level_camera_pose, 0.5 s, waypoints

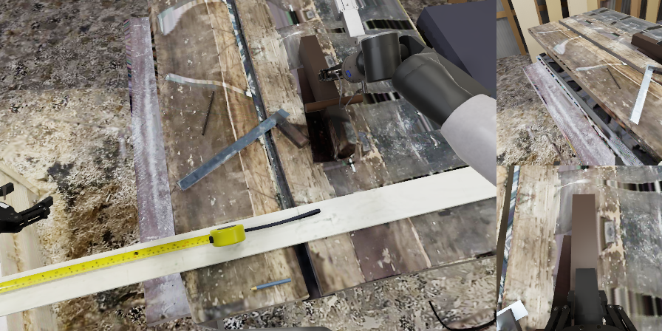R 199 656 605, -11 82 57, 98 0 19, 30. L -370 552 245, 27 57 78, 94 2 -34, 70. Camera 758, 0 88 48, 100 0 0
R550664401489582557598500519030 L408638311527557578594502466070

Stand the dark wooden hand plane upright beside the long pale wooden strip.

R550652399487582555598500522000
